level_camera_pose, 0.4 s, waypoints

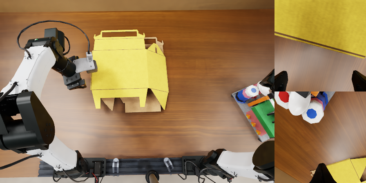R 422 562 210, -14 97 22, -57 11 -82, 0. L -228 697 284, 22 97 3, 31 -4 -95, 77. Camera 791, 0 95 31, 100 0 0
R606640303486597522443511418000 L443674321522597503531496405077

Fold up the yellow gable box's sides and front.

R593641307472592528478522405000 L440675324526597500504499400078
